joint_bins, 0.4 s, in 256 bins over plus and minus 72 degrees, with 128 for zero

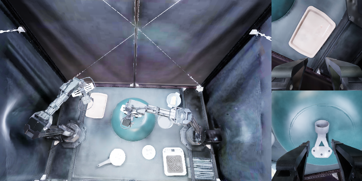R joints -15 30 -31 0 92 -85, 120 9 151, -2 -5 -100, 33 94 -5, 40. L joints 63 -17 22 0 84 123, 244 350 207, 2 0 -100, -48 88 -1, 36. Camera -213 4 1236, 44 -1 -90, 2 -100 2

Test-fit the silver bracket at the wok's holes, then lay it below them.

128 128 137 128 119 127 167 128 128 128 128 128 128 146
